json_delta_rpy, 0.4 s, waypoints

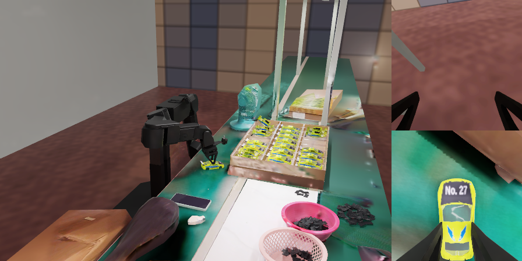R 436 -250 38, 20 14 -97, 58 -82 0, 35. L 610 263 -228, 84 8 -53, 1 -99 -12, 99. Base. Camera 939 -1835 815, -33 88 -34, 94 35 0

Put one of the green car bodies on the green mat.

{"right": {"position": {"x": -1.9, "y": -0.7, "z": 0.0}, "rotation": {"roll": 0.1, "pitch": 0.1, "yaw": 0.2}, "grip": 0.00}, "left": {"position": {"x": 0.0, "y": 0.1, "z": 0.0}}}
